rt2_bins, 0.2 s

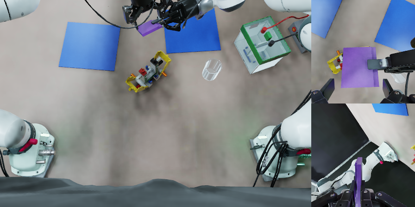R 405 -2 294, -46 89 -8, -53 -34 -77, 12. L 380 26 342, -9 -15 -99, 43 -90 10, 88. Camera -172 1 1146, 29 0 -96, 1 -100 1

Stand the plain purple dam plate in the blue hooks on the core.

0 128 128 128 128 128 128 254 130 144 129 132 123 120 0
